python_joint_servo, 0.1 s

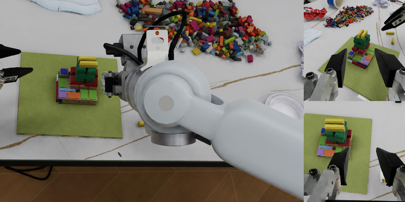R joints 46 28 -77 117 135 -24 58, 567 -229 99, 67 1 -75, 2 -100 1, 40. L joints -28 -44 69 -99 -82 7 12, 575 -59 134, 40 -86 -31, -91 -42 0, 42. Camera -15 -13 854, 55 -28 -78, -16 -96 23
right.servo_j([0.801, 0.486, -1.341, 2.041, 2.348, -0.423, 1.013])
right.gripper.move(0.040)
left.servo_j([-0.489, -0.777, 1.206, -1.725, -1.440, 0.117, 0.204])
left.gripper.move(0.042)

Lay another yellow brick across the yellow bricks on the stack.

right.servo_j([0.768, 0.338, -1.336, 2.067, 2.307, -0.560, 0.930])
right.gripper.move(0.044)
left.gripper.move(0.044)
